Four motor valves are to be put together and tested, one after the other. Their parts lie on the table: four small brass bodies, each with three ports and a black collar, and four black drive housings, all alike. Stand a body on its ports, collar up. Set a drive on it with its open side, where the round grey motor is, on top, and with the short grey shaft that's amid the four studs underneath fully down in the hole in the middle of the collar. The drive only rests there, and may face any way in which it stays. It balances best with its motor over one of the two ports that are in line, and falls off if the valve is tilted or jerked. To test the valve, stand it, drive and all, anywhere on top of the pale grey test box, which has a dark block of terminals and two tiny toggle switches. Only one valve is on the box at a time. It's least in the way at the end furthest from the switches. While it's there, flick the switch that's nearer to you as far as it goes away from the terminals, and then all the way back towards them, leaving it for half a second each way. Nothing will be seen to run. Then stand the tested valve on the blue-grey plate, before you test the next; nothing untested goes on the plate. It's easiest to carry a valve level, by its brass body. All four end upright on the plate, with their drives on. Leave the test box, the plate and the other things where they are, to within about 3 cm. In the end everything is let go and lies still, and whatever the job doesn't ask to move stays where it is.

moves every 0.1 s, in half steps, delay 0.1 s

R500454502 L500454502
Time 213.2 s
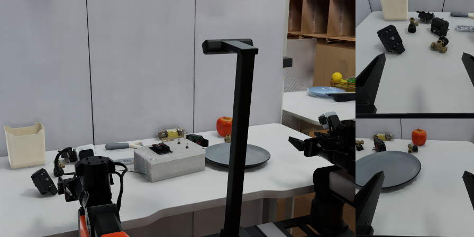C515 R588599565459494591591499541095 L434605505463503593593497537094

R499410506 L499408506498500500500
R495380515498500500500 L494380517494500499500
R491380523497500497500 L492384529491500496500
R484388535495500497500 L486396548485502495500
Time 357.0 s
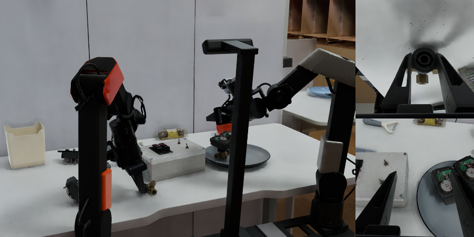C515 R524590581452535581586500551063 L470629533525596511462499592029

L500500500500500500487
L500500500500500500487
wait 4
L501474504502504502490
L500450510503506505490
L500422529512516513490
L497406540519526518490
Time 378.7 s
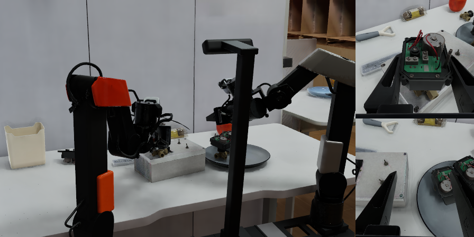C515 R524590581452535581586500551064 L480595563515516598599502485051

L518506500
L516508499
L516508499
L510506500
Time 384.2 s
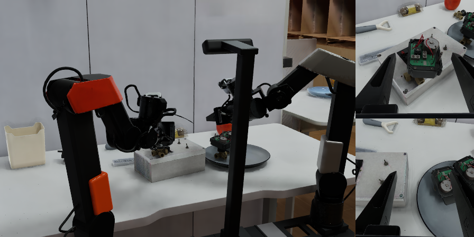C515 R524590581452535581586500551064 L483591555514520597599497486068

L464474543490490469500
L451478557487484464500
L447484558487484464500
L443498555487484466500
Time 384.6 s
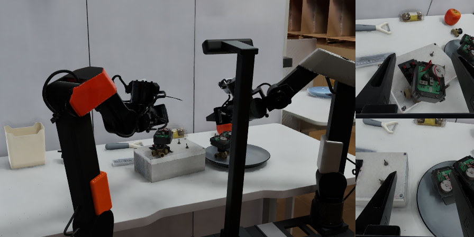C515 R524590581452535581586500551064 L477583563513522597596473493068

L439504554487482466500
L438510550485484466500
L438510548485486466500
L433512543487484464500
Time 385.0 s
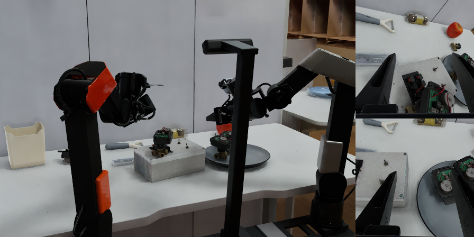C515 R524590581452535581586500551064 L466582572511527596586449505068

L434516541487484464500
L433522537487486464500
L431524534487486464500
L430530530487486464500
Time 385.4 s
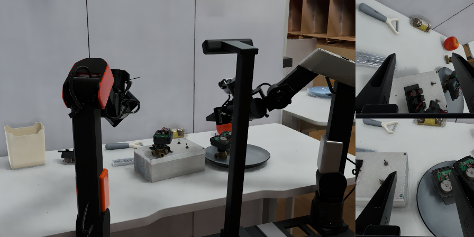C515 R524590581452535581586500551064 L455584579511531595569429515068

L431534528488486463500
L431546526489486467500
L429554524490486471500
L443552518491488476500
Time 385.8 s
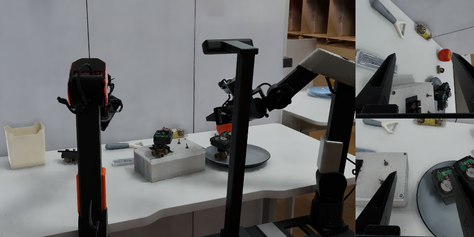C515 R524590581452535581586500551064 L443589583511533594548416524068

R484508497500500500466 L446560513491488477489
R471516492500500500466 L447564509493488478489
R461524490498500500478 L441572508493488478494
R473516492500500500495 L460556506493492486500
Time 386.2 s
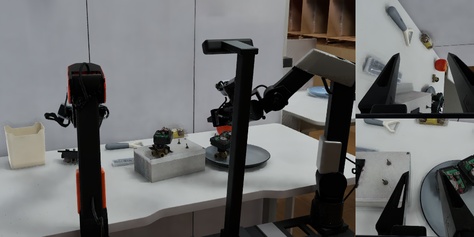C515 R521592580452535581586500551033 L433597586510534594532410529058

R470518489500500500487 L461558500491490486489
R460524485500500500487 L458560497494490482489
R453532482500498500492 L450570495494488480494
R466526487 L462562496493490486500
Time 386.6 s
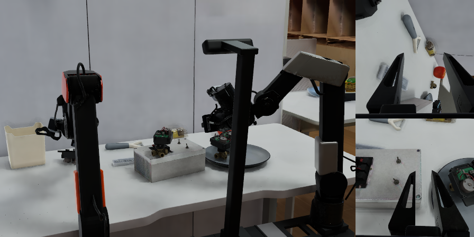C515 R515596578452535581586500551018 L425605586508535594520408532048

R474520488 L471554494492492488489
R478518489 L475546491496494489489
R478518489 L475542491496494491493
R481516492 L480542489496494491500
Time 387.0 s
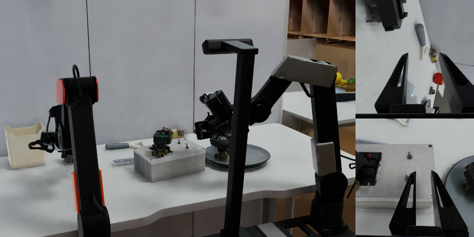C515 R510600575452535580586500551018 L420613585506536593512407535037

R483510492 L485532493495494493500
R487508493 L487528493495496495500
R489508494 L489522496497496495500
R491508496 L489522496499496494500
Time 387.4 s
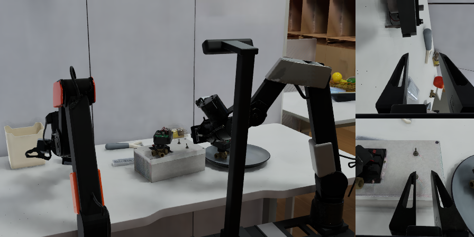C515 R508602574452535580586500551018 L417617584504537593508407536036

R489506496 L491522494497498493500
R489506496 L491524494497498495500
R493504496 L493518494
R497502497 L497514495
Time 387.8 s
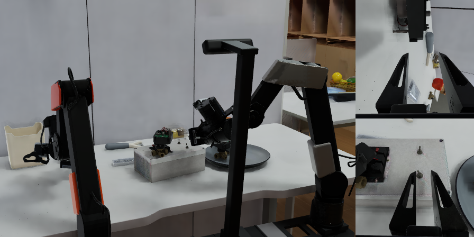C515 R506604573452535580586500551018 L415619584503536593505407536036

L500508498
L500506498
L500506498
L500506498
L500504498
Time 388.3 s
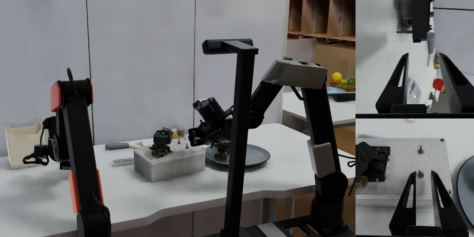C515 R506604573452535580586500551018 L415620583503537593504407537036

hold
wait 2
R494512511
R487524522
R486536528
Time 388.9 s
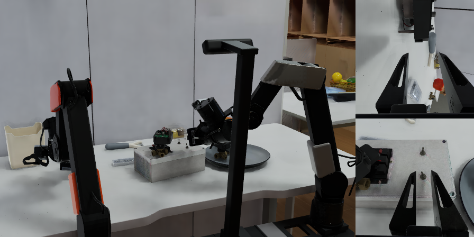C515 R504604574451534580586502552018 L415621583503537593504407537036

R488540528
R491528523497504503500
R496518520492506509500
R503508513491506512500
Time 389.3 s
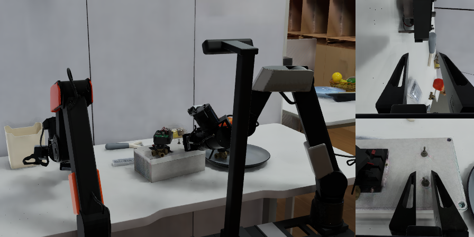C515 R501610578452534581586504550018 L415621583503537593504407537036

R510500510493506513500
R516500510496504507500
R522502513497502503500
R518500512
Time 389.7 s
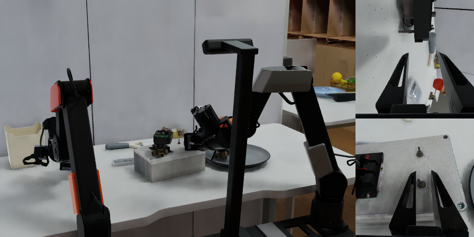C515 R503610580452534581587512547018 L415621583503537593504407537036

R516500510
R511500506
R509500506
R503500503504500493500
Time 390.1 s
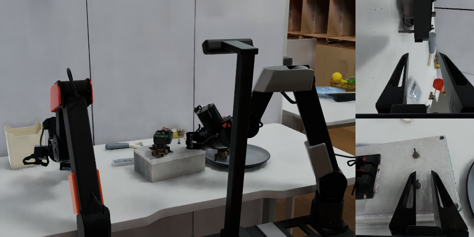C515 R504610580451534580587514548018 L415621583503537593504407537036

R498502498507496487500
R495504495508496483500
R491504494507496485500
R491504494507496487500
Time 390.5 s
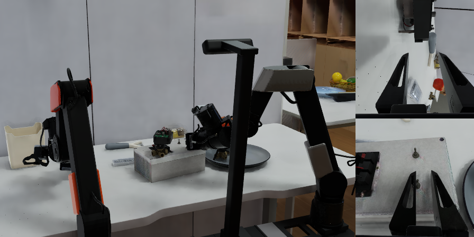C515 R503610580452534581587505550018 L415621583503537593504407537036

R495502495504496493500
hold
hold
hold
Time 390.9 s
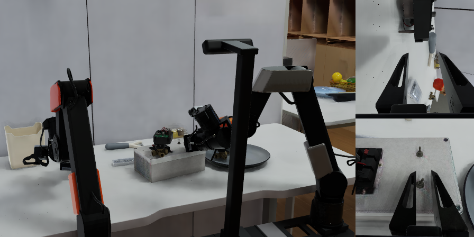C515 R502610580452534581586501551018 L415621583503537593504407537036

R495500497507496487500
R488500491513490478500
R480500488509492486500
R480502488504496493500
R484502490
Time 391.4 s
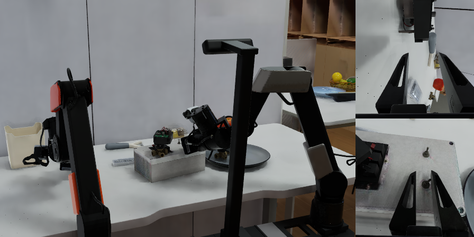C515 R500610578452534581583489554018 L415621583503537593504407537036

R488502491
R491502494
R493502494
R497502497494500507500
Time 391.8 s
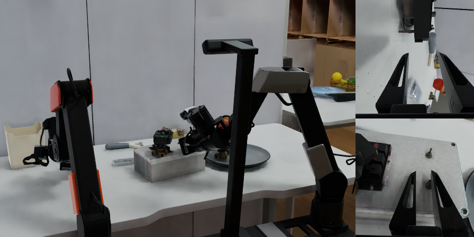C515 R499610578453534581583487554018 L415621583503537593504407537036

R502502500491502512500
R507500504491502514500
R509500506491504514500
R513500507494504511500
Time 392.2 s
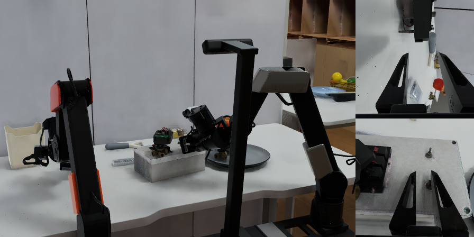C515 R500610578452534581585496552018 L415621583503537593504407537036

R509498506497502505500
R505498503
hold
hold
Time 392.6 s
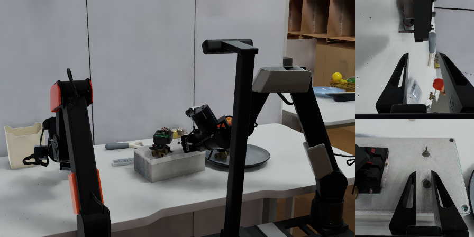C515 R501610578452534580586500552018 L415621583503537593504407537036

hold
R513484486
R525468471
R511456449498500500500
R491458437496500499500
R474458433497498497500
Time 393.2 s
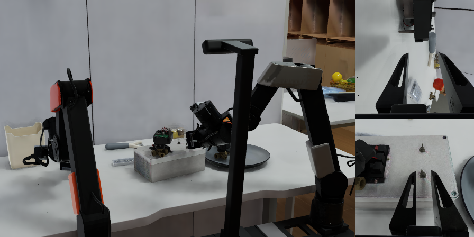C515 R504606574453536581586500550018 L415621583503537593504407537036

R471458434497498497500
R473460437497500497500
R477464436
R479474438497500497500
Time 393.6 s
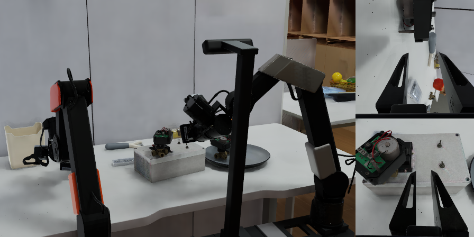C515 R500598560454539580587501549018 L415621583503537593504407537036

R478484442493502496500
R469518456489508494517
R462542469487510493517
R467548481490508492510
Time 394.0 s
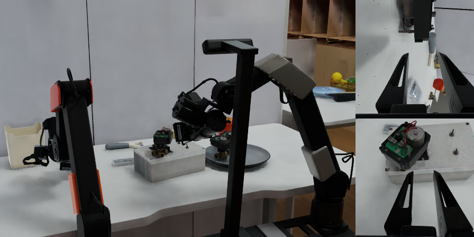C515 R495597551458545579589503545028 L415621583503537593504407537036

R468532489493510492516
R466516495493512494515
R470508496495508497509
R478510506498504498516
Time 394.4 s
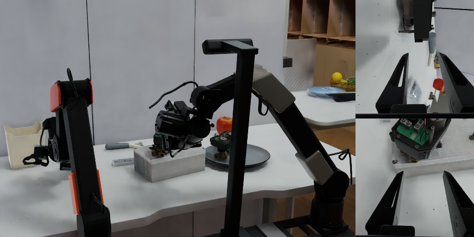C515 R490603549465551579592501540047 L415621583503537593504407537036

R485508513498504498515
R486508517498504500509
R488508516
R489508512500502498500
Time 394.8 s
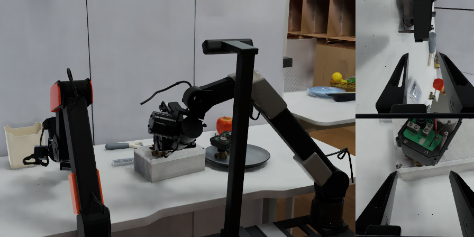C515 R487604550468553579593501537062 L415621583503537593504407537036

R489508512
R489510512498502498500
R492508510
R494504507
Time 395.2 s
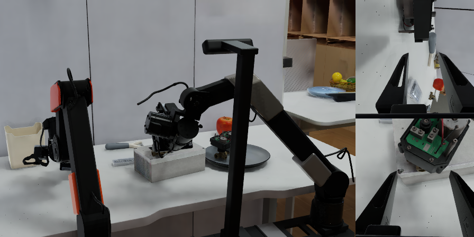C515 R485605552469553579593501536063 L415621583503537593504407537036

hold
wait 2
R495510513
R490516527
R495514523
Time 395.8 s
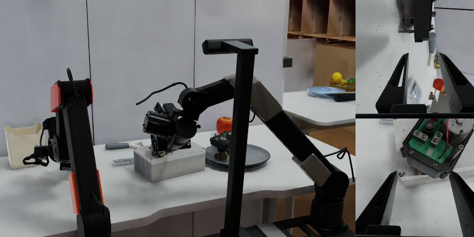C515 R484606554469553579593501536063 L415621583503537593504407537036

R495512522
R494512517
R494512517
R496510518
